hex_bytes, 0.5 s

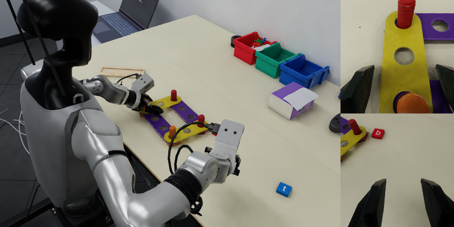R 137 590 567, 30 58 76, 92 4 -40, 40. L -50 685 892, 69 59 42, 53 -1 -85, 71. Camera 708, 0 63 78, 100 0 0

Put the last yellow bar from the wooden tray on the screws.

80080080080080080089EA977215A06F581C8A0244
